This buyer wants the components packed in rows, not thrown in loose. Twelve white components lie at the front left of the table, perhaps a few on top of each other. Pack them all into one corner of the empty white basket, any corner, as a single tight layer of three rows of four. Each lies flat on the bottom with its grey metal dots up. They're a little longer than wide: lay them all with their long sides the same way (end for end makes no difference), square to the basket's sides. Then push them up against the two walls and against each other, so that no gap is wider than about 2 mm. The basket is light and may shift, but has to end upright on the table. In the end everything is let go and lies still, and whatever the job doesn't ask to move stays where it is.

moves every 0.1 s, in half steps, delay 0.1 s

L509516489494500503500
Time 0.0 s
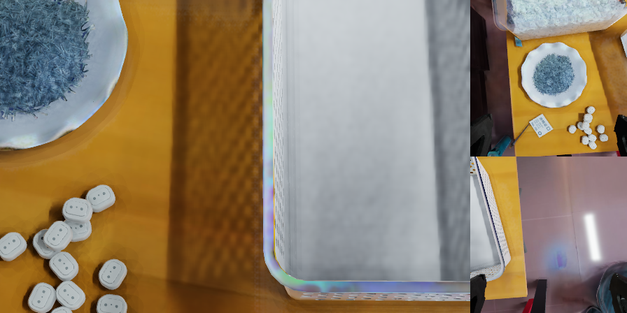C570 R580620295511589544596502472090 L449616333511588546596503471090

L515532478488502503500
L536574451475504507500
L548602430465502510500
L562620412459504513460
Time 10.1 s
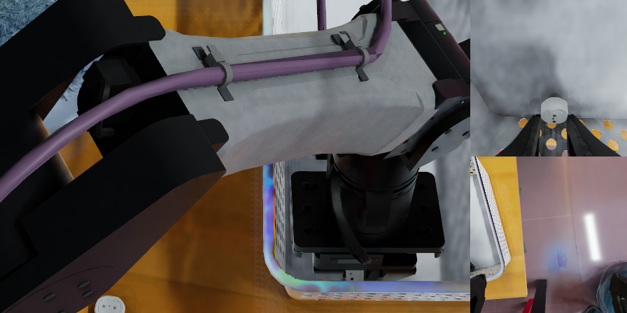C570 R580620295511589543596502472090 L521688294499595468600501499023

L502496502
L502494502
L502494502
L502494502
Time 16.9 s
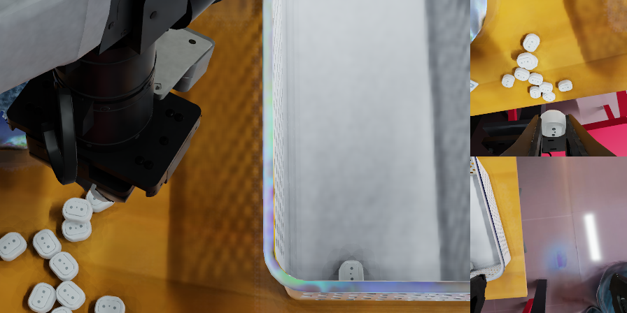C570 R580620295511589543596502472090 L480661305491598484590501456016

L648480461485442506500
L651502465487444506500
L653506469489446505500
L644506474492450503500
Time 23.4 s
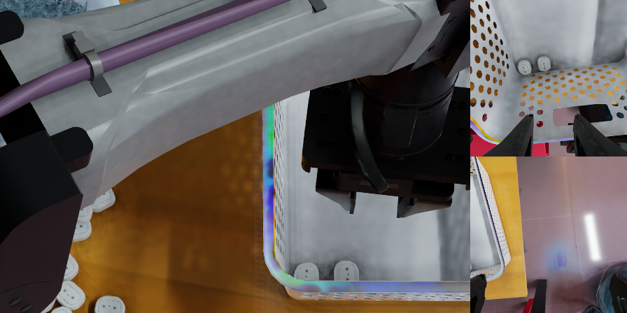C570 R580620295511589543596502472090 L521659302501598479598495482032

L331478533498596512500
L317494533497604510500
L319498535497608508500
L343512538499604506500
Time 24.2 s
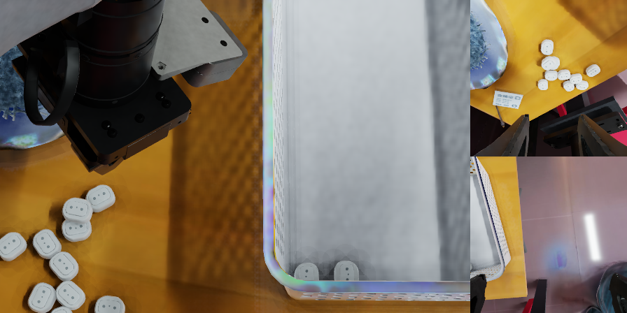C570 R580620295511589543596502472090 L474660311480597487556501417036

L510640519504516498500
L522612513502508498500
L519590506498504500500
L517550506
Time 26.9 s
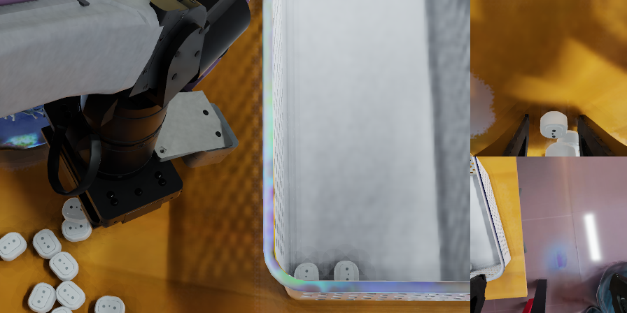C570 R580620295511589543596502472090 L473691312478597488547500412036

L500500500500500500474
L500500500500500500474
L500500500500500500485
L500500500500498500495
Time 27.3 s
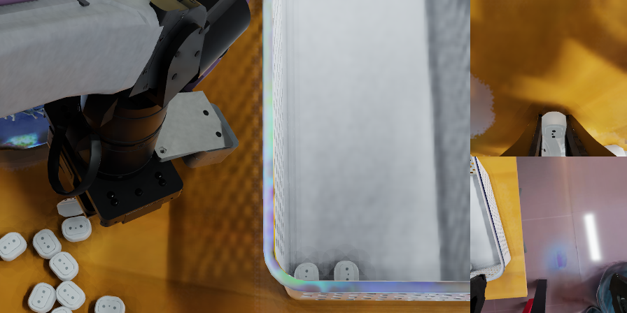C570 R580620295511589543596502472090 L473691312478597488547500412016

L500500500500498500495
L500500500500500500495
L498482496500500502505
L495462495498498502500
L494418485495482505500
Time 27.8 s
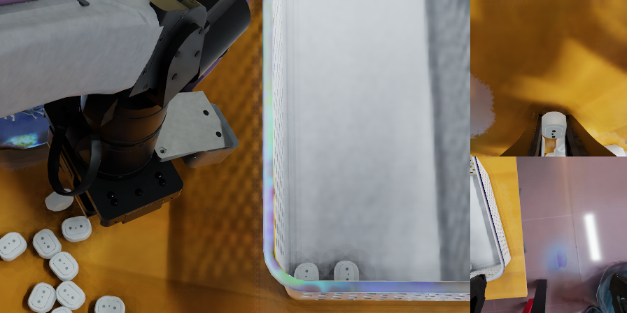C570 R580620295511589543596502472090 L473691311478597488547500412016

L498374480495464507500
L516338482499442504500
L527324474499426504500
L562350462495414505500
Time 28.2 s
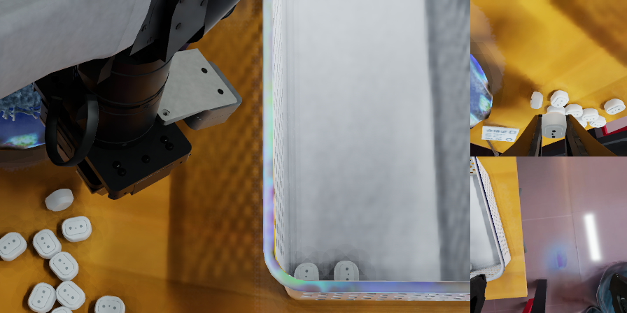C570 R580620295511589543596502472090 L475675313480597486561501421016

L593378450494408503500
L626428440492410503500
L641470438491412505500
L650496439489414507500
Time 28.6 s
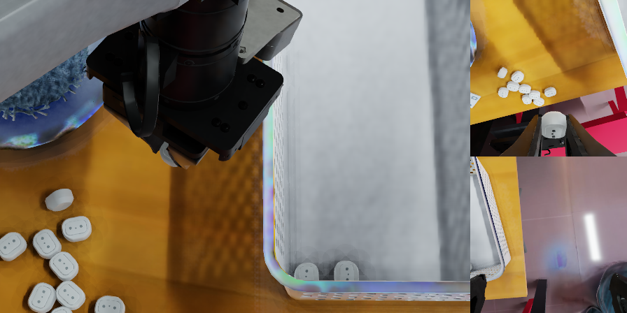C570 R580620295511589543596502472090 L492657309489598483585500448016

L652500445491416505500
L645496454494422503500
L634494461496430502500
L598494474498446502500
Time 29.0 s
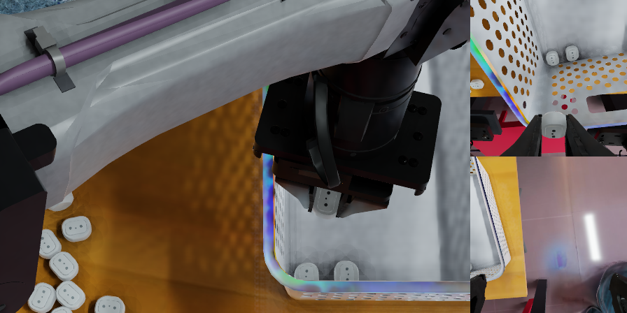C570 R580620295511589543596502472090 L517659300494597477598500478016

L566496482498462502500
L531494490498476502500
L514494498498484500500
L504494501498490500500
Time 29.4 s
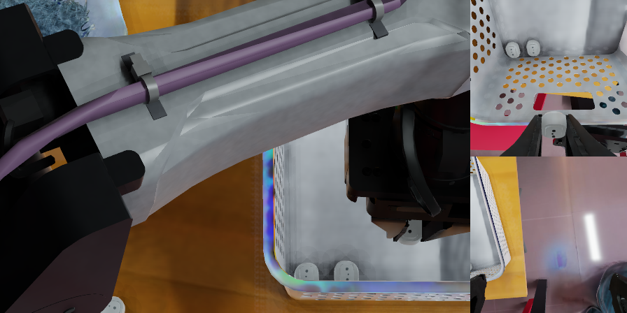C570 R580620295511589543596502472090 L528659297498597477600501494016

L502494502498494500500
L502494502
L502494502
L502494502
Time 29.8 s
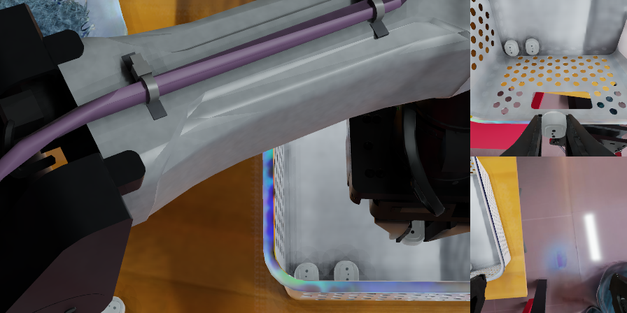C570 R580620295511589543596502472090 L528659297498597476600501496016

hold
hold
L496500500
hold
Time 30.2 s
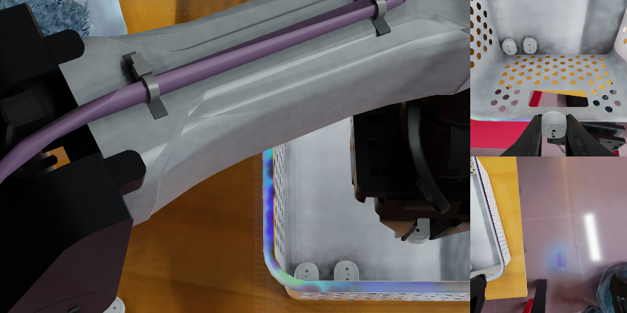C570 R580620295511589543596502472090 L529658297499597476600500497016

hold
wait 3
L502516504502500498500
L505532507
L510578517503498494500
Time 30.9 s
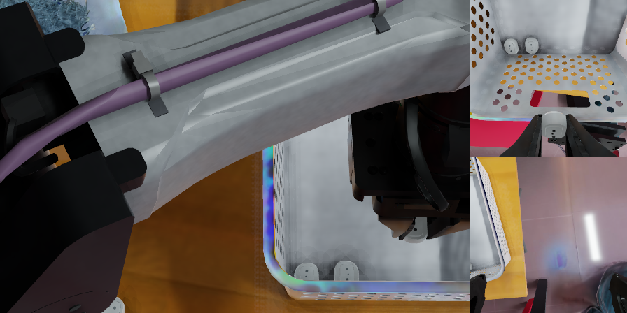C570 R580620295511589543596502472090 L528659297498597476600501497016

L515614524503498492500
L511630523503500492500
L512626519503500492500
L513594510505502489500
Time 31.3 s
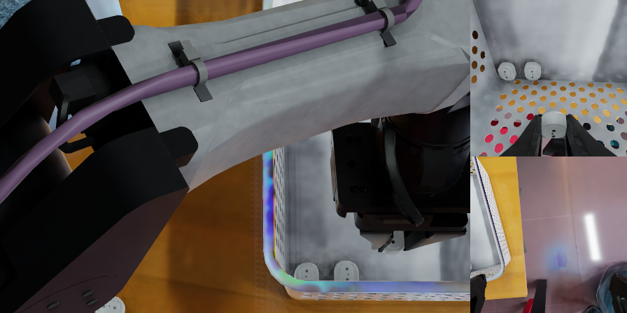C570 R580620295511589543596502472090 L527675299497597474600503500016

L513566504505504489500
L512544502505504491500
L510536501503504494500
L505536495501504496500
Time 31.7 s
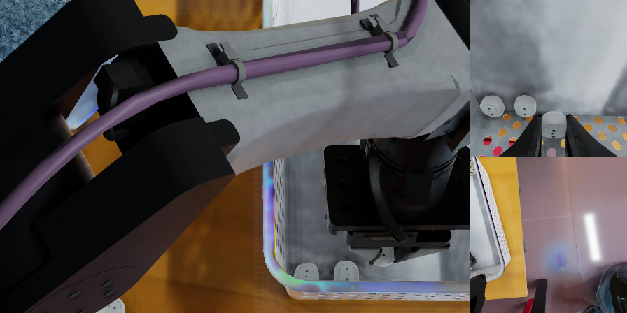C570 R580620295511589543596502472090 L527684299499597475600501500016

L501534492
L499528490
L499522490
L495516491
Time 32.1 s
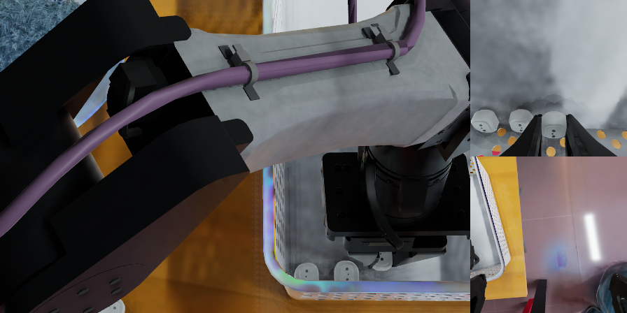C570 R580620295511589543596502472090 L527688299500597475600501500016

L489512491
L483508492
L479504493
L481498494501504496500
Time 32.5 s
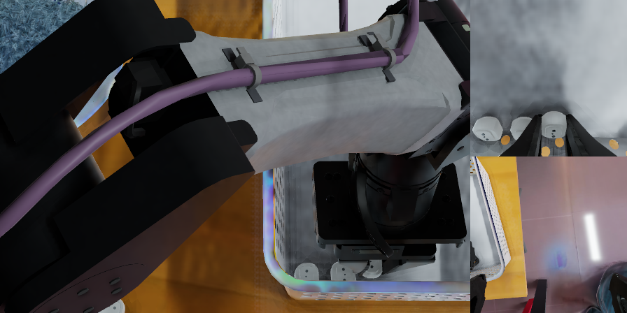C570 R580620295511589543596502472090 L525690298498597475600502500016

L479496497
L483496496
L486496498
L490496497
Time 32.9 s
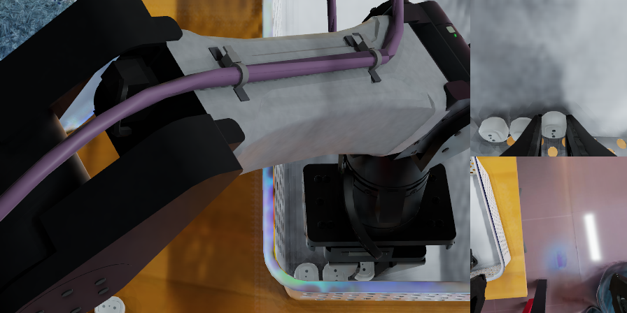C570 R580620295511589543596502472090 L524690298500597474600500501016

L490496497
L490496497
L490496497
L492496499504504500514
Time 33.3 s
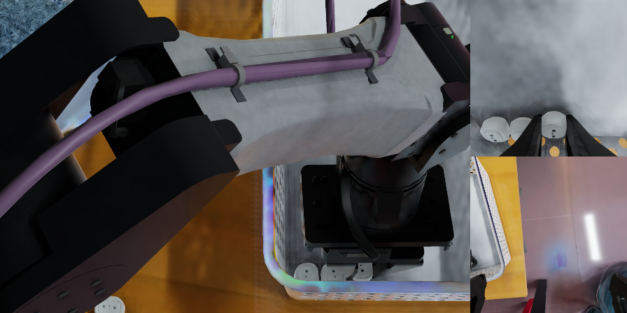C570 R580620295511589543596502472090 L523690297500596474600500500016

L498496502504502498509
L502496504504502498506
L502496504
L504496503
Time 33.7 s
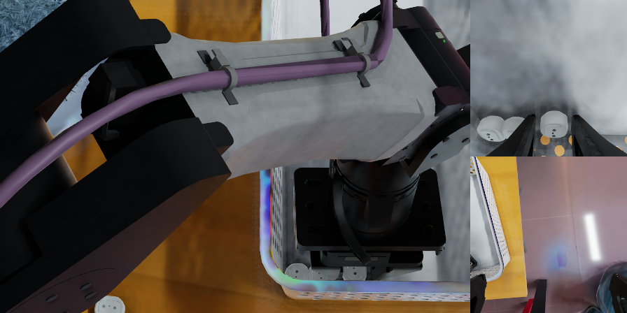C570 R580620295511589543596502472090 L522690297499597474600500499026

L504496503
L500478502500500500500
L498460502
L494416503497492504500
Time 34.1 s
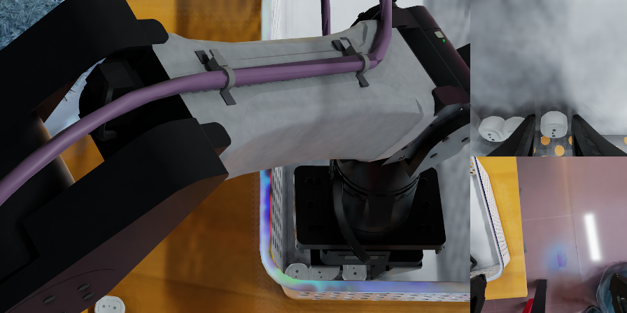C570 R580620295511589543596502472090 L522690297499597475600500498026

L492378503495486509500
L495350509497480506500
L491340507497474506500
L459372497495460507509
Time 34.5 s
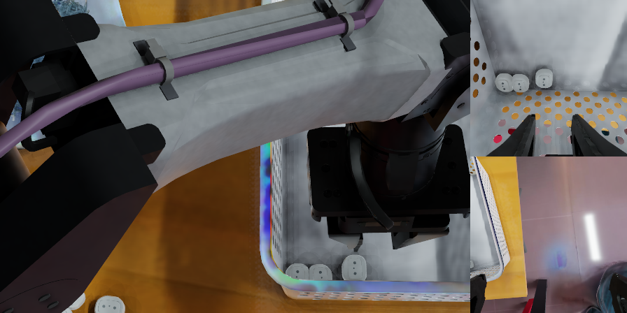C570 R580620295511589543596502472090 L525672300503597477600498502026

L434406488493448507509
L390458473491428507506
L369492466493414505500
L358524463494404503500
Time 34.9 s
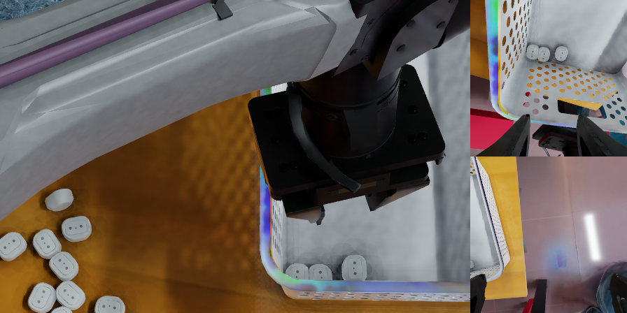C570 R580620295511589543596502472090 L512657299508598479596498526034

L372536472498400496500
L391564483499398492500
L404588490501398492500
L429606495499408492500
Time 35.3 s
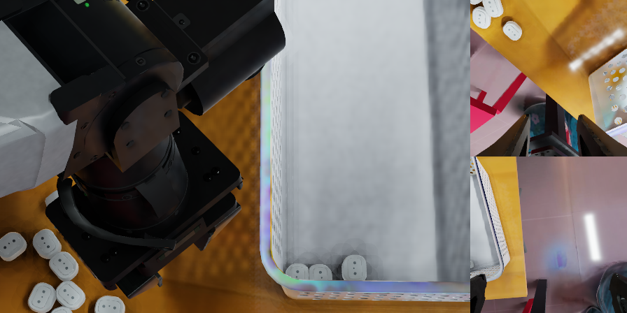C570 R580620295511589543596502472090 L486664292515598484573500568034

L447610498499418494500
L472584505499440494500
L487558506500456496500
L504526514501474494500
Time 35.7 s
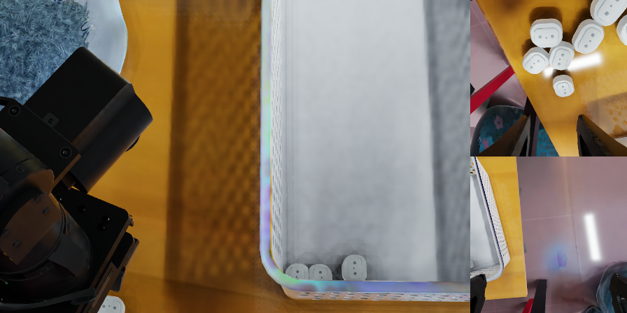C570 R580620295511589543596502472090 L473681287519598489543502590034

L510510513501484496500
L509502509500490496500
L506502503498492498500
L504502501496494499500
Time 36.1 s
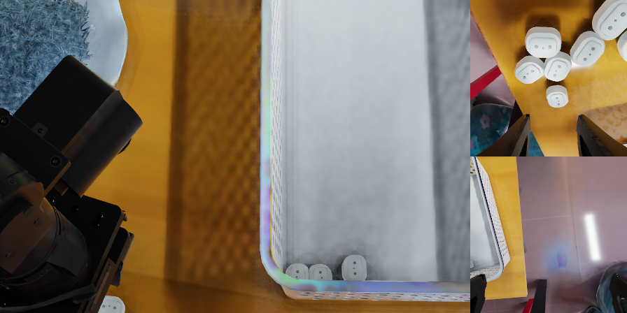C570 R580620295511589543596502472090 L474683289521597492537499593034

L504502500496494499500
L504502500
hold
hold
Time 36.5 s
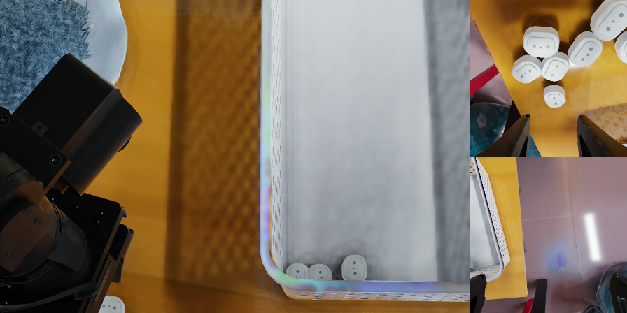C570 R580620295511589543596502472090 L474683289522597493535499594034

hold
hold
hold
hold
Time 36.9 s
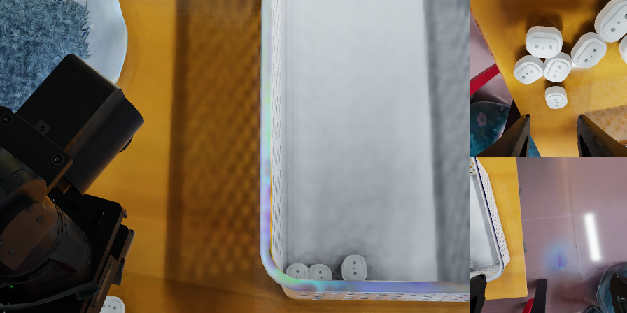C570 R580620295511589543596502472090 L474684289522597492534501594034

hold
L505508505502496500500
L509516509504490498500
L509522507502492498500
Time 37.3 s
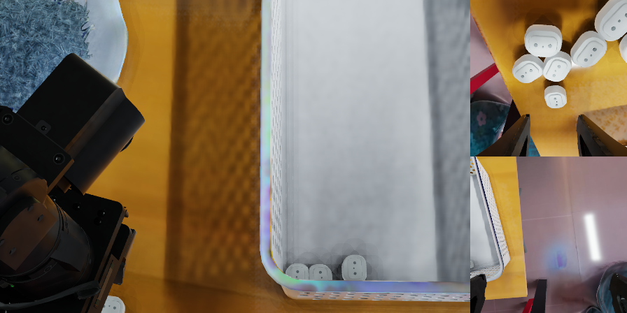C570 R580620295511589543596502472090 L474684289522597492533500594034

L504528501
L502528498
L502528498
L500524498
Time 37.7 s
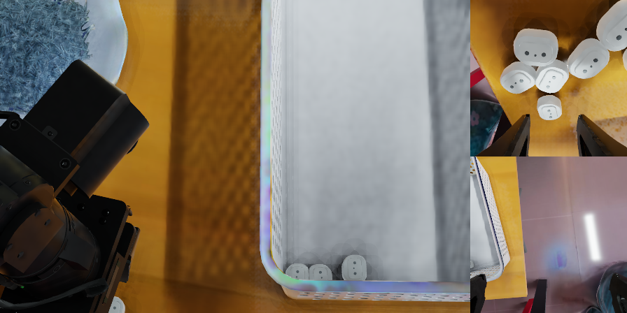C570 R580620295511589543596502472090 L475687290523597493530500595034

L500524496
L499516494
L497512494500502502500
L497506494
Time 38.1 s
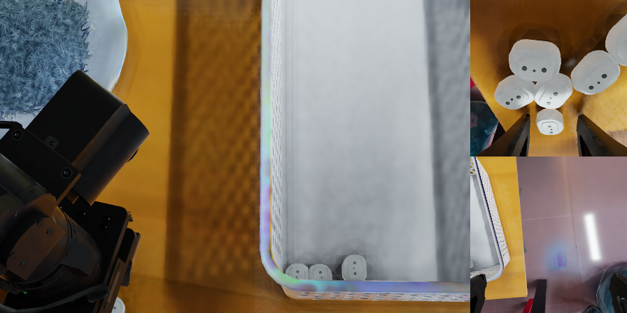C570 R580620295511589543596502472090 L475690290523597493530500595034

L497504494
L497504494498502502477
L497504494500502502477
L497502494500502502486
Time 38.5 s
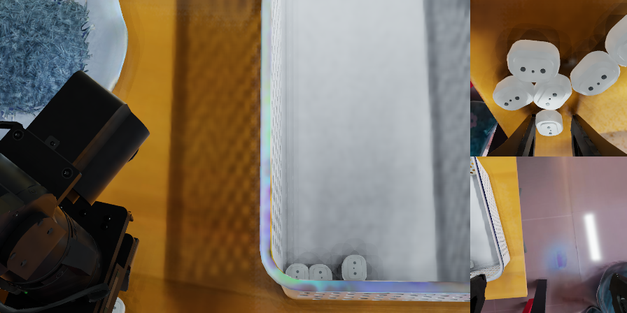C570 R580620295511589543596502472090 L475690290523597493530500595021

L497502494500502502495
L498502496498500502495
L496502497498500502495
L493486493498500502505
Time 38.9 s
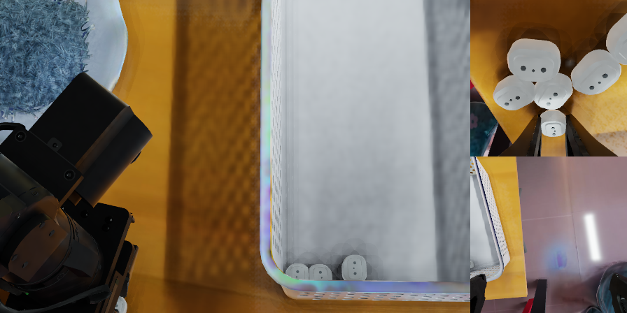C570 R580620295511589543596502472090 L475690290523597493530500595017

L491470489497500504500
L498434486495518505500
L506402487493536505500
L532368500496560502500
L542356499496578500500
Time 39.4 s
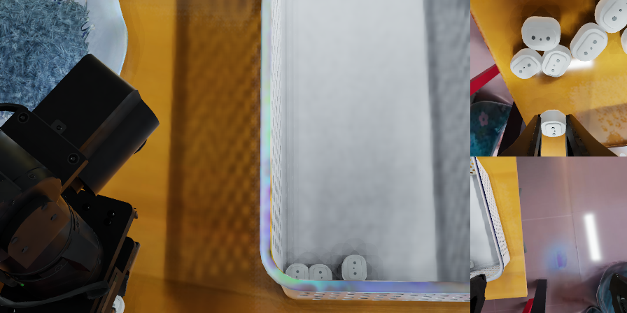C570 R580620295511589543596502472090 L476681289521597490538501592017

L564368498494590503500
L578388498494594503500
L601426500495596505500
L618454506494596503500
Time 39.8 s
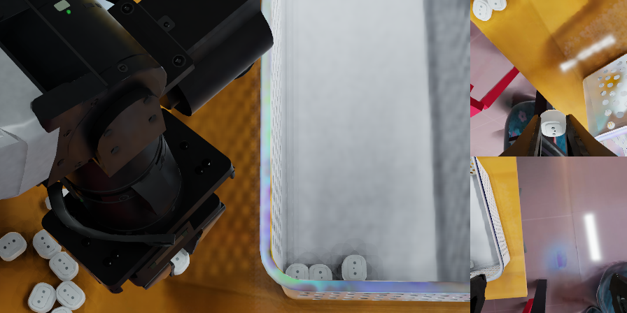C570 R580620295511589543596502472090 L491661293516597484573499568017

L628480510494592503500
L635494514496590502500
L623498513496580500500
L611496515498572500500
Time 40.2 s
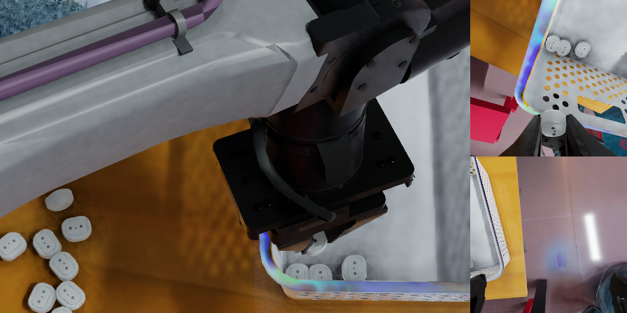C570 R580620295511589543596502472090 L515659295505597477596501529017

L576496513498552500500
L550494510500538500500
L516494502498522502500
L500494502499514504500
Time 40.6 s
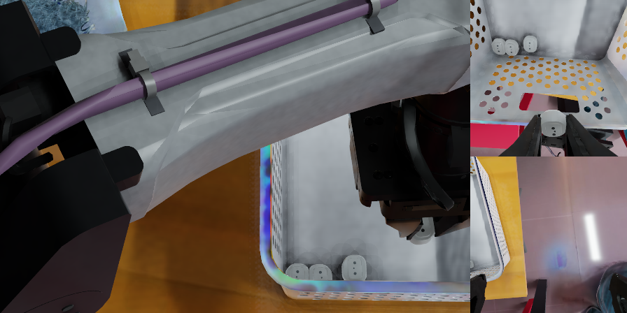C570 R580620295511589543596502472090 L530659297502597476600499504017

L494496503500508504500
L497496504500506504500
L499498504
L501498506
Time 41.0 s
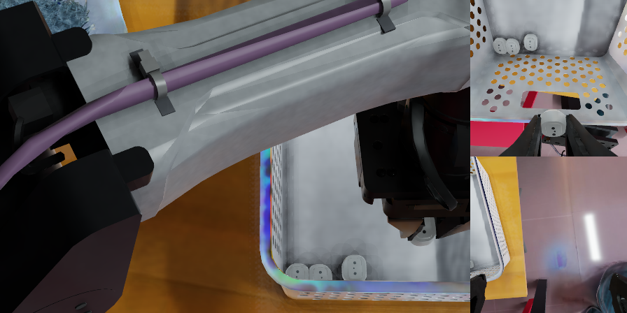C570 R580620295511589543596502472090 L530659297500597475600500501017

L499498504
hold
hold
hold
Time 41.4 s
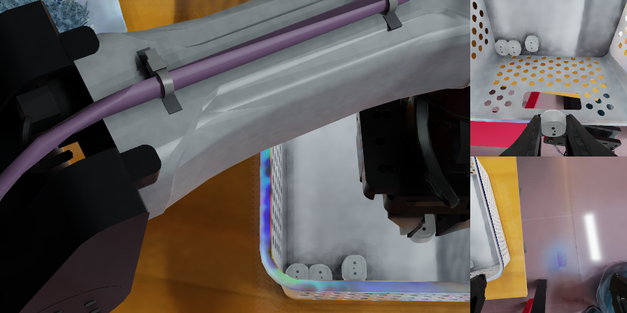C570 R580620295511589543596502472090 L530659297499597475600501499017

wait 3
L504516503502502498500
L507532507501504496500
L512578513503510494500
L516616516505514491500
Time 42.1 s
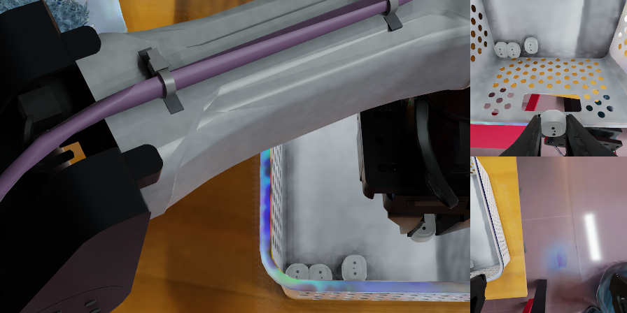C570 R580620295511589543596502472090 L530660298499597476600501498017

L514632512505514491500
L513630510505512491500
L511594509505508491500
L511564509505504491500
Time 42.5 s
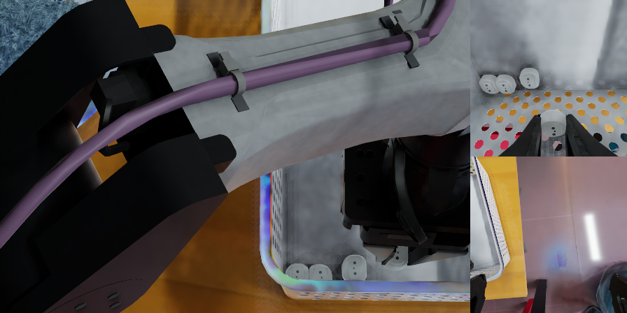C570 R580620295511589543596502472090 L528679297495597475600503491017

L511542507505502491500
L508536501503500494500
L504534498
L502534498
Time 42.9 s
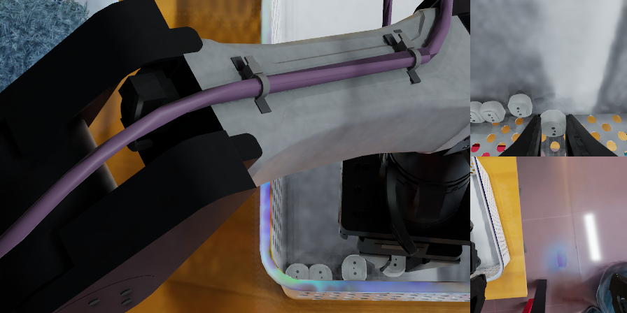C570 R580620295511589543596502472090 L529686298497597476600500490017

L498528496
L495522495
L491516495
L490510497
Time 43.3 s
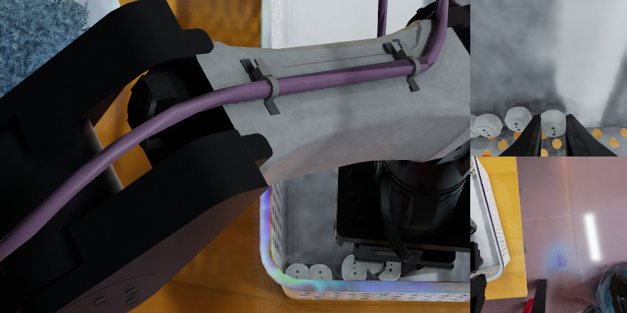C570 R580620295511589543596502472090 L529689298497597476600500490017

L490506497
L490502499
L490500497
L492500497
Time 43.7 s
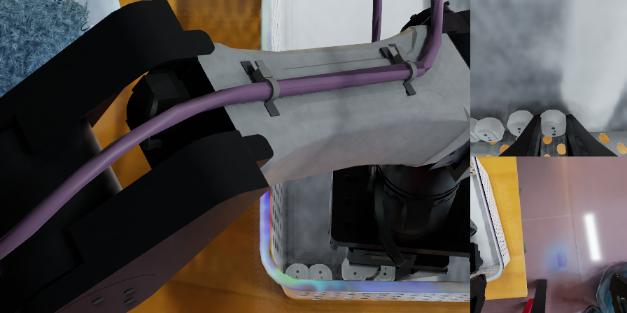C570 R580620295511589543596502472090 L528690297497597476600500490017

L491500495
L491500495
L491500495
L492500497
L492500497500500500514
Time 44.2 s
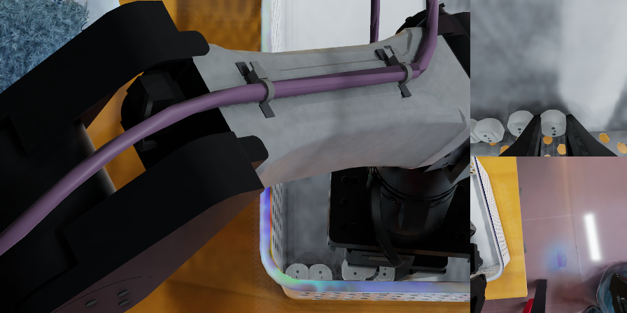C570 R580620295511589543596502472090 L528690297499597477600499490017

L494500497498500502509
L496498499500500500505
L502496502
hold
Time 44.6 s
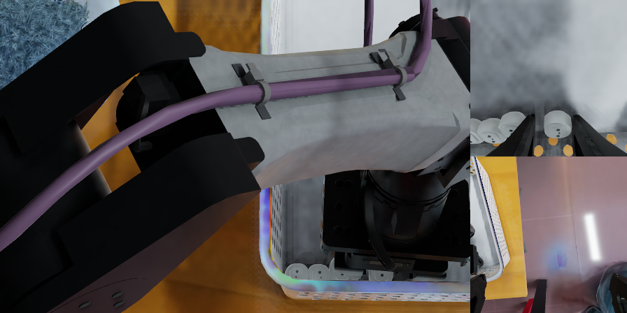C570 R580620295511589543596502472090 L527690297498597477600500490026

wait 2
L500480502500500500500
L496464502498500502500
L492424503499494504500
L495386507499488506500
